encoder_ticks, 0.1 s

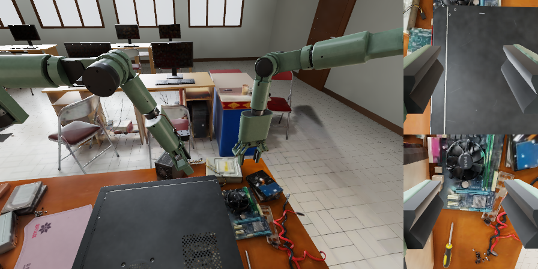R joints 24 78 -36 -59 134 71 34, 623 -175 258, -1 0 -100, 24 -97 0, 49. L joints -13 65 -8 -99 -100 67 -11, 537 39 320, 7 -41 -91, -98 -18 0, 49. Torso joints 597. Base. Head 0 34. Camera 97 0 726, 83 -1 -56, 0 -100 1
2326,2932,1637,1372,3573,2856,2433,49,1899,2785,1952,924,913,2807,1921,49,597,0,0,2048,2048,2432

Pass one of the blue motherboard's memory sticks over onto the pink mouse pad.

2326,2932,1636,1372,3574,2856,2433,50,1899,2785,1952,924,913,2808,1921,50,597,10,2,2043,2048,2431
